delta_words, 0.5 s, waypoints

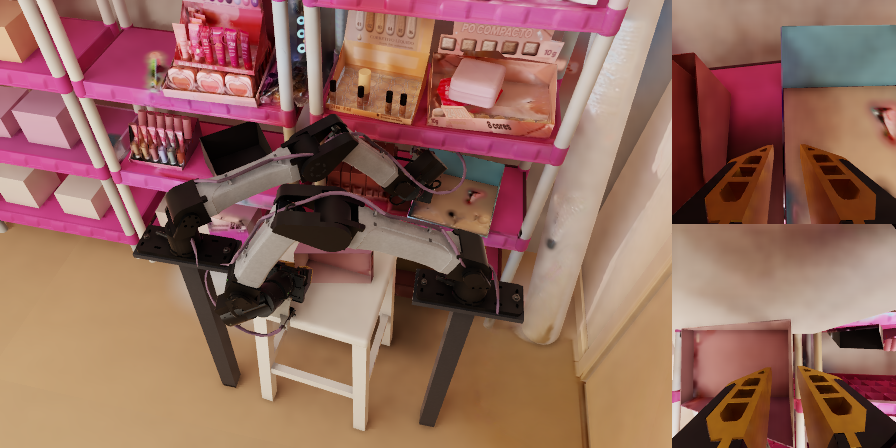R -88 998 731, 33 49 81, -93 4 36, 26. L 222 1048 1047, 28 65 71, 94 -2 -35, 26. Camera 1085, 0 76 66, 100 0 0

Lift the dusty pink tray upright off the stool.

R left 2 up 7 away 14 tipleft 2 open 1 L right 1 down 7 away 10 tipnear 1 tipleft 2
